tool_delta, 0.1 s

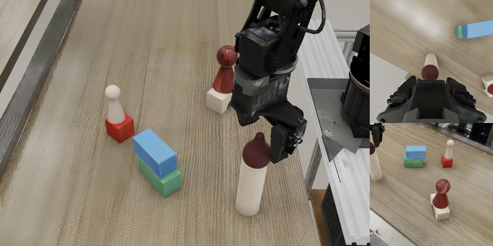R 85 331 333, 2 100 1, -49 0 87, 49. Camera 460, 0 69 72, 100 0 0

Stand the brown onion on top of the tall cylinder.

R495499463501504500501
